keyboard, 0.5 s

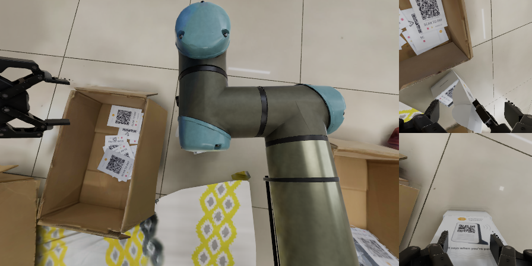R -1 490 157, 0 100 -1, 98 1 21, 60. L -299 325 115, 59 78 21, 29 -45 84, 87. Camera 711, -1 99 14, 100 1 0

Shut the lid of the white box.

R> d5 f3 s21 x1
